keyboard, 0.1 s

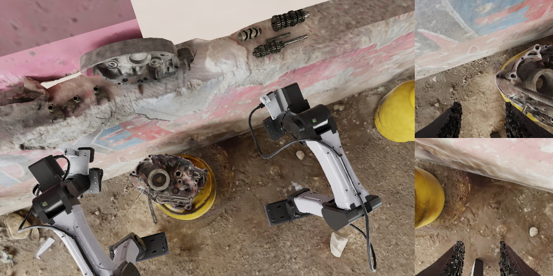R 203 842 336, -20 93 32, 85 0 53, 30. L -347 855 180, 6 87 49, 100 -6 -1, 37. Camera 1120, 0 95 33, 100 0 0

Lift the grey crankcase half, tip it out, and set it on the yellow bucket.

R> a21 f11 s8 k1 q3 l1 x1 L> d5 f11 s3 i2 e4 x1
